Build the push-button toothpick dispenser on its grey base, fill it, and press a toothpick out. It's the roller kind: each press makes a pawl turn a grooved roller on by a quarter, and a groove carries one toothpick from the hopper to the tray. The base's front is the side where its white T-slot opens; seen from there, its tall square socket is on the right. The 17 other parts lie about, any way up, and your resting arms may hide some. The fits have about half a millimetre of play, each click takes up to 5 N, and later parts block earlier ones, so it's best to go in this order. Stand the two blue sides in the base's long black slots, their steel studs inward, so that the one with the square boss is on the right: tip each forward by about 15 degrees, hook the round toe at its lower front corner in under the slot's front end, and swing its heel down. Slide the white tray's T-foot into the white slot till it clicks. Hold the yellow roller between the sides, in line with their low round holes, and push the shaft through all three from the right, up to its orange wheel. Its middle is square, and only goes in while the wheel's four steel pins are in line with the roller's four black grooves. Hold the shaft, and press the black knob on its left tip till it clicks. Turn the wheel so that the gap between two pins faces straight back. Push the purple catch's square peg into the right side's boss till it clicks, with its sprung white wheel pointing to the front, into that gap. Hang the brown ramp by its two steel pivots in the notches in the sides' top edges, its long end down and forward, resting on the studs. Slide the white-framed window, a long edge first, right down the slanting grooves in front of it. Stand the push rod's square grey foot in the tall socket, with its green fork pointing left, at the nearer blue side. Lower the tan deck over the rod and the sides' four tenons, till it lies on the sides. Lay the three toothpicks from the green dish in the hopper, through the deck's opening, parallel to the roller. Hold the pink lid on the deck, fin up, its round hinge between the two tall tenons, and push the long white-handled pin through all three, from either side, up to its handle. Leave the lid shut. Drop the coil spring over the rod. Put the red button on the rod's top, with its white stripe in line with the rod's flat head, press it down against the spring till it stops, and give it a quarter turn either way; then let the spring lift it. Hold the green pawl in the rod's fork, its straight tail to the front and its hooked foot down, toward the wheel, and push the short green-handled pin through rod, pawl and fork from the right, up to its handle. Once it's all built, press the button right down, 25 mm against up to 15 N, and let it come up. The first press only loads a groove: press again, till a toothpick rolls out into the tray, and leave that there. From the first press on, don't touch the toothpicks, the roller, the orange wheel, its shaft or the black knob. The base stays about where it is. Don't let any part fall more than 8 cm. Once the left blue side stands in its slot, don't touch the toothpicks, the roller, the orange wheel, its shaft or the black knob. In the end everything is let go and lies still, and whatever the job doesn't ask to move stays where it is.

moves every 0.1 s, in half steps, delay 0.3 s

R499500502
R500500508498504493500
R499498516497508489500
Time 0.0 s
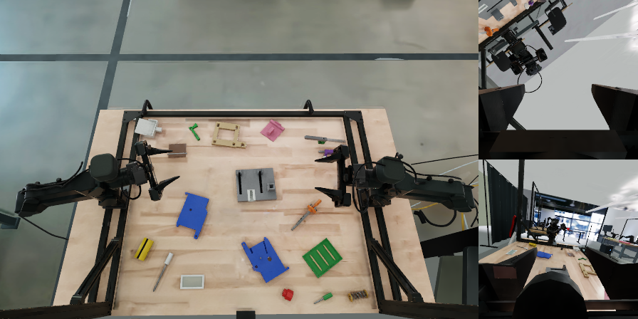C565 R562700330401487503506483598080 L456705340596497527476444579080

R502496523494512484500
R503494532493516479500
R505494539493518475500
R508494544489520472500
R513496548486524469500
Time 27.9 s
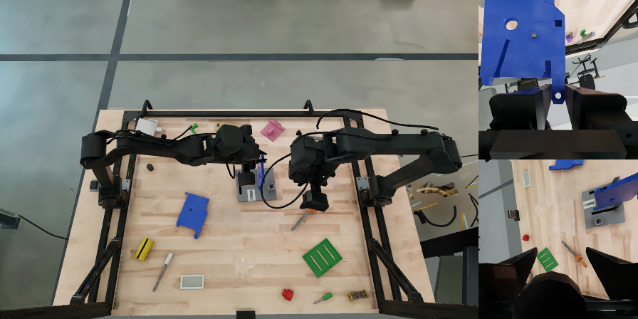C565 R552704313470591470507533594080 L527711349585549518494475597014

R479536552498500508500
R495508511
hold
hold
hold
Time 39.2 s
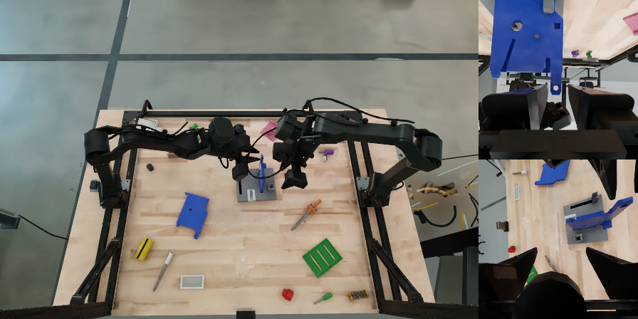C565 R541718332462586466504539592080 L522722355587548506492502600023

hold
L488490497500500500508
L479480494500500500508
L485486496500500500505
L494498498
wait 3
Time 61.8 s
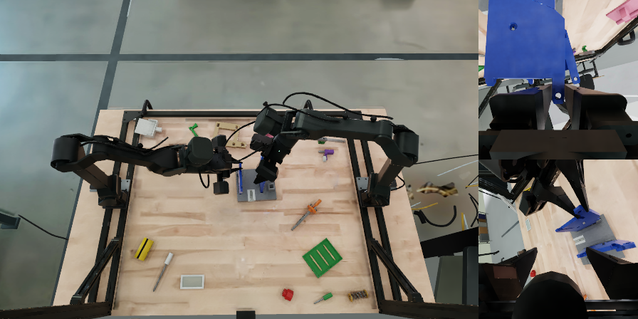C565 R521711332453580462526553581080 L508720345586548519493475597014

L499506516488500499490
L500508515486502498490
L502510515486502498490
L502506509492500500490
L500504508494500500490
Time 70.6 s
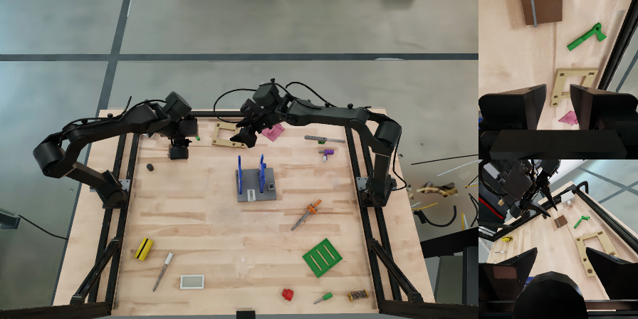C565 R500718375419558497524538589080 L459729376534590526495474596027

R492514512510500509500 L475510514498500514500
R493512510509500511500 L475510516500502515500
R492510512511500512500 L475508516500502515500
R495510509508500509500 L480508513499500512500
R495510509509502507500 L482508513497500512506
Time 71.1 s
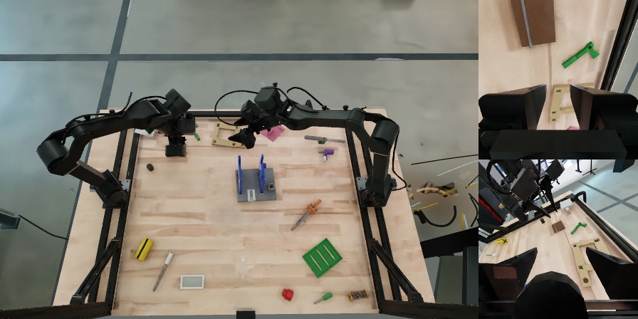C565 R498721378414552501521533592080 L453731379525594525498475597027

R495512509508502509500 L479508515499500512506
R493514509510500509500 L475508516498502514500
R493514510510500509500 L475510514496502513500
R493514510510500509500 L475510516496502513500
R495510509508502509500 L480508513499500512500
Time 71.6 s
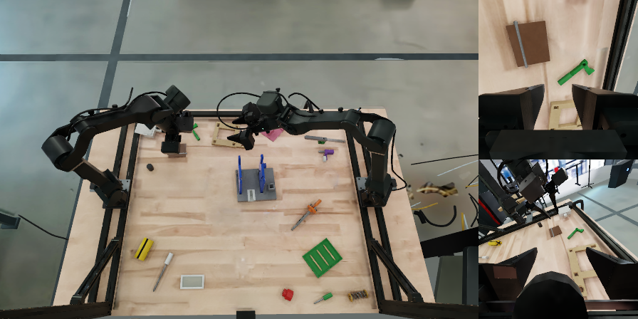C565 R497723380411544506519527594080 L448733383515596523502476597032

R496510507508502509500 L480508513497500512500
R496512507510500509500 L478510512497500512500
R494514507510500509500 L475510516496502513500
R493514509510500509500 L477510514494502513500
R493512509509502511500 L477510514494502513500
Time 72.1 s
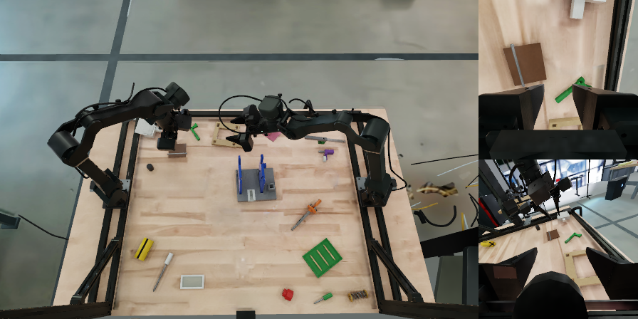C565 R495726382408537509518522596080 L443735385506598521504479598033

R496510507508502509500 L480510513495502511500
R496512505508500509500 L478510512495502511500
R494514507510500509500 L477510514495502511500
R494514507510502509500 L475510516495500511500
R495514505510502509500 L477510514495500511500
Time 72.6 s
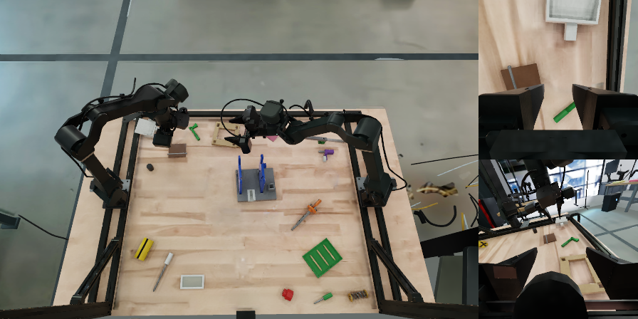C565 R493729384405528512517515597080 L436738389495599516508485598033

R496512507508500509500 L480510513495502511500
R496512507508500509500 L480510513495502511500
R496508505507500506500 L487506509496502507500
R496508501505500504500 L488508505496500505500
R493508502503500503500 L488510507496500505500
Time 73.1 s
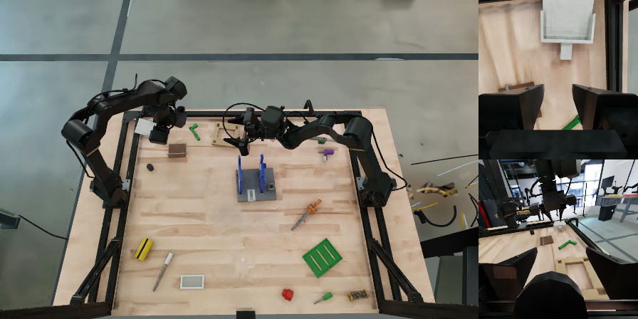C565 R492732386403520515517509598080 L431740392487598511511490599033

R495512503505502505500 L488510507496500505500
R495510503505500505500 L490508507496500505500
R495508503 L490508507
R495506503503500503500 L490506505497502503500
R497508503 L491508504
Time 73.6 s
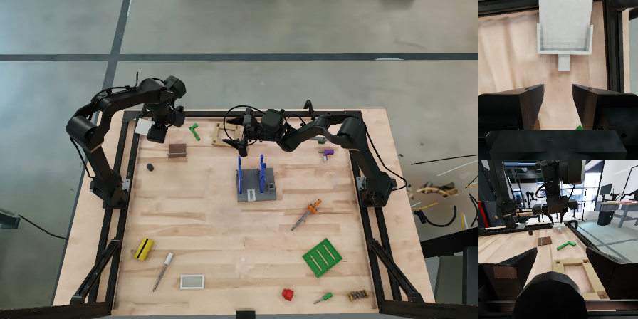C565 R491735387402514516516505599080 L427743394481598507512495599033

R498506501503500503500 L493506504497500503500
R498506501 L495506505
R496506501503500503500 L495506505499500504500
R495504503 L493506502497502503500
R497506503503502503500 L493506504497500503500
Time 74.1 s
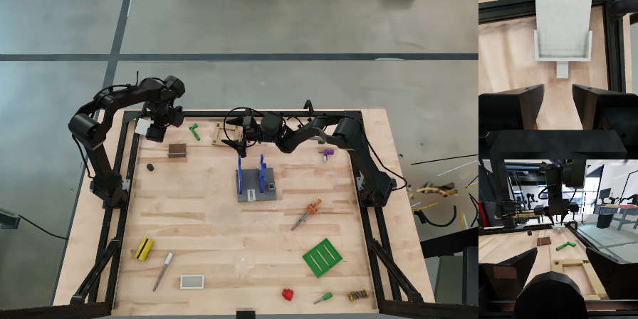C565 R490736387402511516516503599080 L425744395479598505512498599033

R498506501 L493506504497500503500
R498506501503500503500 L493506504
R495506503 L493506504499502504500
R497506503503500503500 L491506504496500505500
R498504501 L493506502
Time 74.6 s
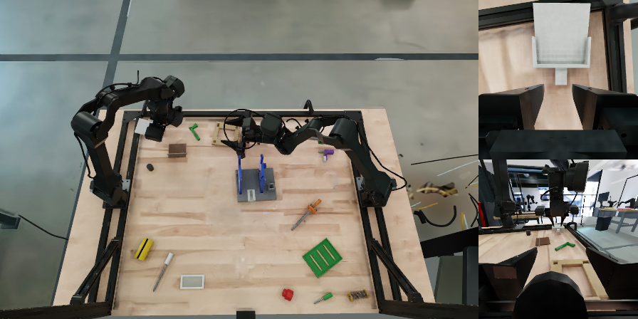C565 R489738387402509516517502599080 L423746396477597503513500599033

hold
hold
hold
hold
hold
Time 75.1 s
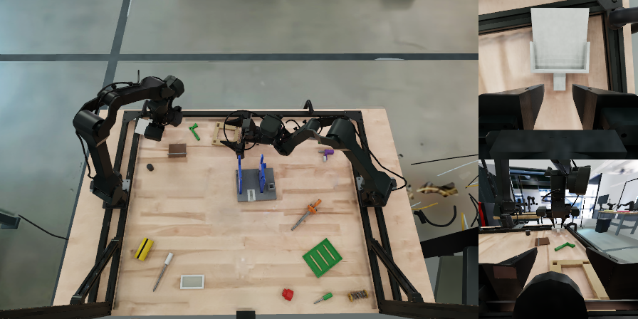C565 R489739388402507516517500599080 L422747397475597502513502599033

L497510503
L492518506
L493516504
L496512501
L498512499
L496512499
L498510501
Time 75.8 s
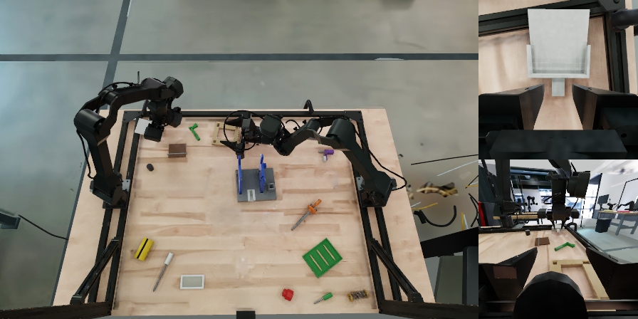C565 R489739388402507516517500599080 L421749397474597501512502599033

L498508501
L498510499
L498510499
L498508499
L498504499
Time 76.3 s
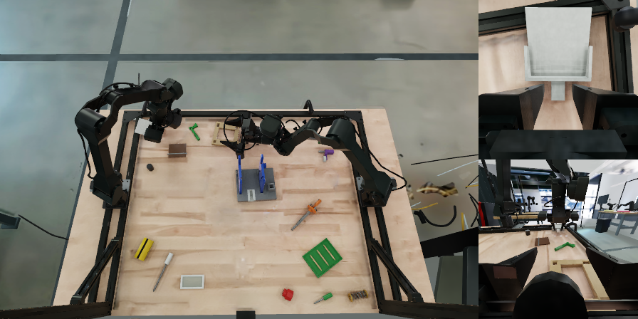C565 R489739388402507516517500599080 L420752397474597501513502599033

hold
L500502500500500500467
L502500501500500500467
L500500500500500500479
L500500500500500500485
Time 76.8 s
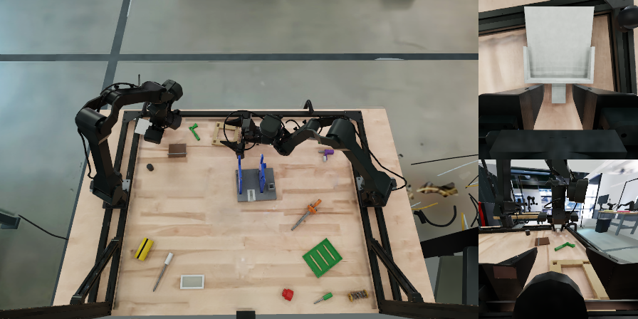C565 R489739388402507516517500599080 L420753397474597501513502599027

L500500500500500500485
L500500500500500500485
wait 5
L500486500
L500472500
L500478500
L499492498
hold
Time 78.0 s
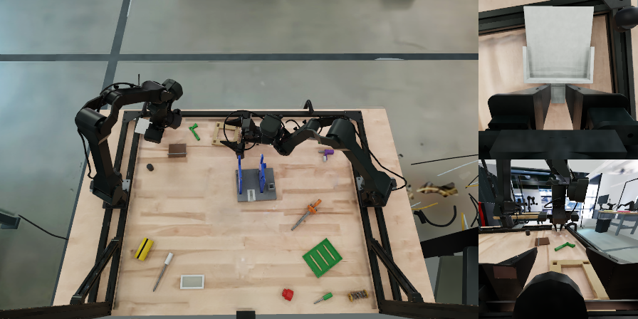C565 R489739388402507516517500599080 L420752398475597502513501599015

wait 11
L512494495
L543476475501504498490
L578454445501508496490
L602434413501512496490
L606422385499514496490
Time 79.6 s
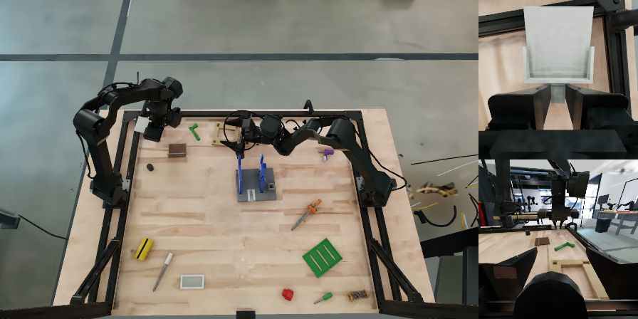C565 R489739388402507516517500599080 L422749397475597502514501599015

L592418366499514496490
L569420362499512498490
L545428371498512499490
L523444396498508499490
L509466434
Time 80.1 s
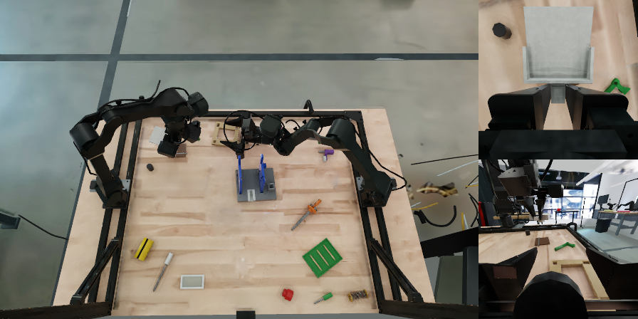C565 R489739388402507516517500599080 L445731371478597505524500597015

L503486474
L501496496
hold
hold
hold
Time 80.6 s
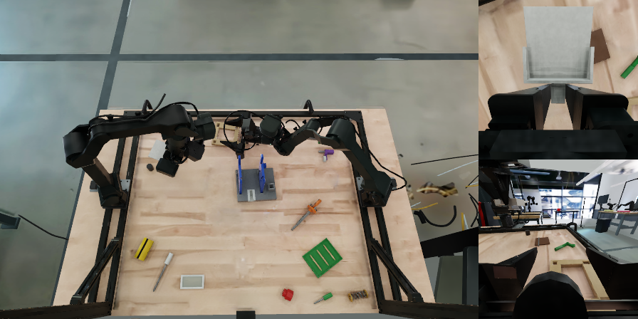C565 R489739388402507516517500599080 L449721353478597506528501596015

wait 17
L512506493
L544524471500502500490
L583546436498504499490
L609568402
L610586371499504502490
L595596350
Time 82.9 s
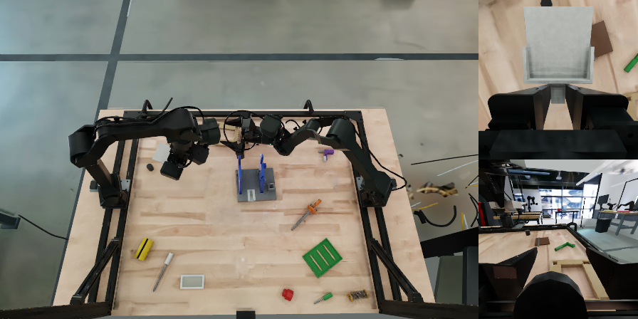C565 R489739388402507516517500599080 L455724349478597506530501595015

L570594349501504502490
L541582370
L520554416501502502490
L507522467
L504504493
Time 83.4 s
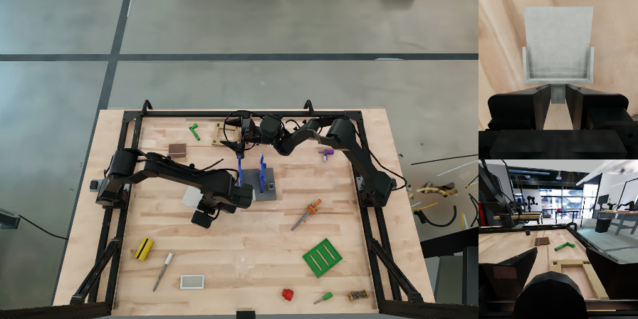C565 R489739388402507516517500599080 L476744319477597507533501594015

L500500500
hold
hold
hold
hold
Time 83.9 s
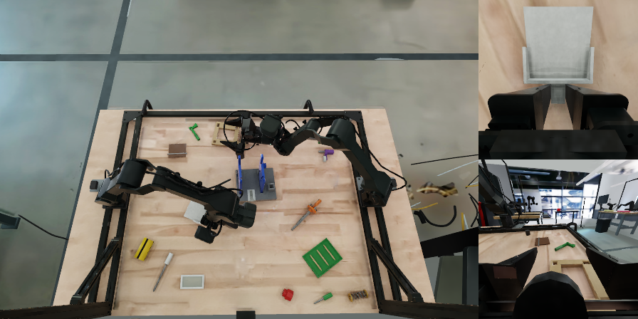C565 R489739388402507516517500599080 L479751309476597508534500594015

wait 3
R501496502
R500478506501500498500
R501458511499500496500
R504438514498502493500
R511424513498502491500
R520416512499502489500
R526412510499502489500
R532412505496500491500
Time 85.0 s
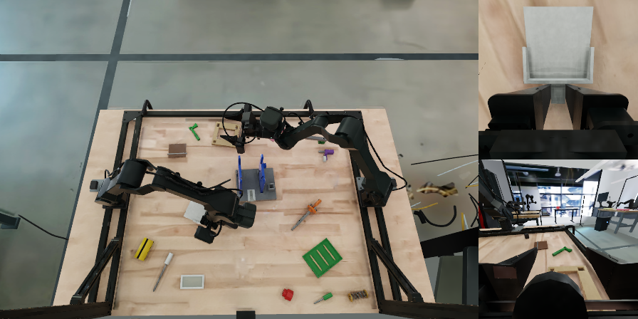C565 R489730390402511517518501598080 L478751309476597508534500594015

R534422499496500491500
R533434495498500491500
R529448494500502494500
R518468495
R509488498
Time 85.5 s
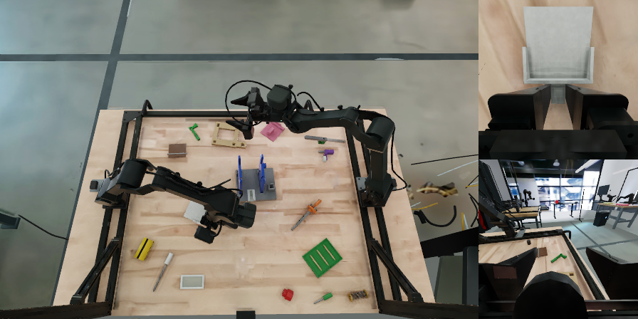C565 R495711392404519518518501598080 L478751309476597508534500594015

hold
hold
hold
hold
hold
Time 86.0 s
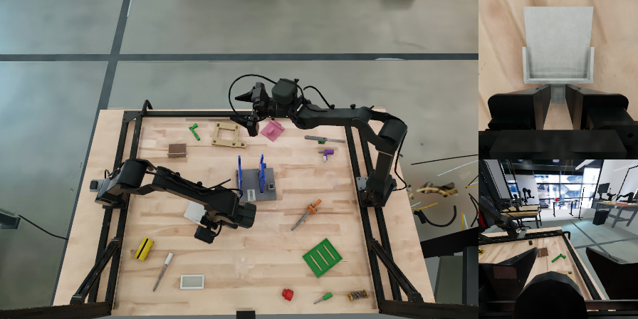C565 R499704391404522518519501598080 L478751309476597508534500594016

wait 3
R497502497499498498500
R491504493497496495500
R484508483496492491500
R479514473496490486500
R475518464494486484500
R471522454493484479500
R472522446494480477500
R474522437493478475500
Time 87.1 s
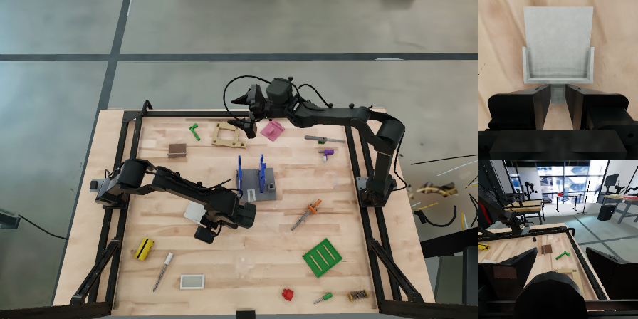C565 R496706387405530512514503599080 L478751309476597508534500594016

R478522431491476473500
R484522427492476471500
R492518421491474473500
R496516418489474472500
R503510418489474472500
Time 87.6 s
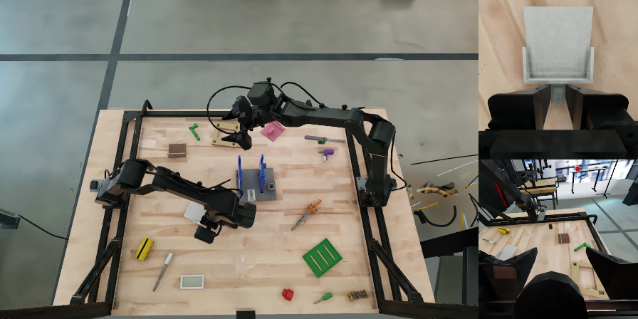C565 R490711372413549493497509600080 L478751309476597508534500594016

R510506422491476474500
R516502423492476477500
R518502428492478477500
R519500435491480479500
R520496445494484484500
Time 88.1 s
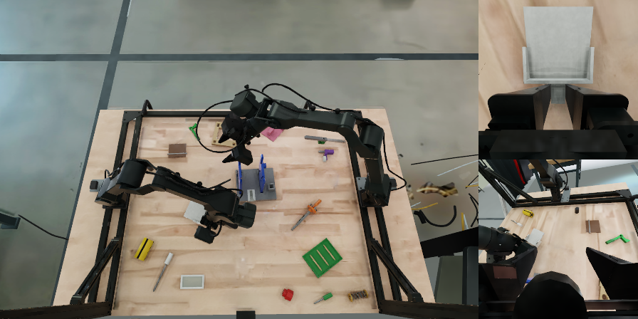C565 R491713352431566470478520595080 L478751309476597508534500594016

R518498457496486486500
R513498468497490489500
R507498483498494493500
R502498492
hold
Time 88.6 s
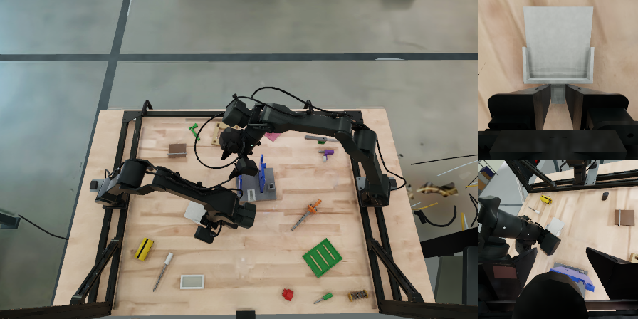C565 R496712339446573458469529590080 L478751309476597508534500594016

hold
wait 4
L495504503
L492508506
L493512502
L499514502
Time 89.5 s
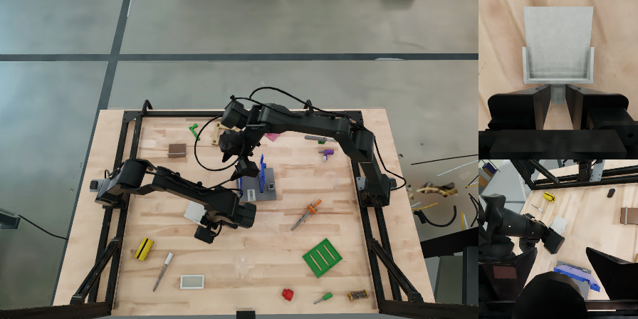C565 R497712336449574456467531589080 L478751309476597508534500594016

L500510500
L498504499
L500500500502500501514
L500502500501500502514
L500502500500500500512
